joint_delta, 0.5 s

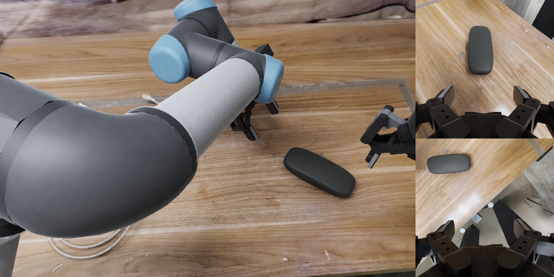R joints -204 -117 116 -90 -91 18, 330 -253 312, 0 -2 -100, -67 -74 2, 85. L joints -211 -46 74 -108 -130 101, 596 -132 98, -44 -49 -75, -78 63 5, 85. Camera 92 37 783, 57 -5 -82, -9 -100 0

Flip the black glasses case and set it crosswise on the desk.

L495543477488475546500
